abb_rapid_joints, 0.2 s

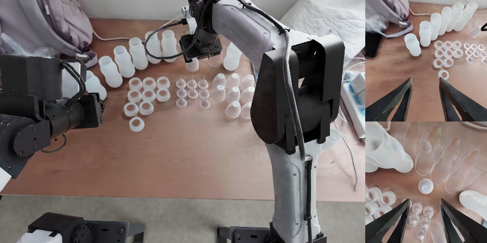R joints 21 134 119 -53 -1 0, 512 -32 79, 35 14 -93, 36 -93 -1, 58. L joints -6 58 43 -36 -6 -9, 283 219 151, 64 5 -77, 9 -100 1, 52. Camera 50 -10 564, 43 2 -90, 4 -100 -1
T_ROB_R: MoveAbsJ [20.8,134.4,119.1,-52.6,-0.6,0.3], vmax, fine, tool0;
T_ROB_R: g_MoveTo 58.0;
T_ROB_L: MoveAbsJ [-6.2,57.8,42.7,-35.9,-6.5,-9.4], vmax, fine, tool0;
T_ROB_L: g_MoveTo 52.1;

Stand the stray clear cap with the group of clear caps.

T_ROB_R: MoveAbsJ [20.8,133.7,118.8,-52.9,-0.6,0.5], vmax, fine, tool0;
T_ROB_R: g_MoveTo 58.8;
T_ROB_L: MoveAbsJ [0.5,60.4,52.8,-44.6,-1.7,-5.2], vmax, fine, tool0;
T_ROB_L: g_MoveTo 52.9;
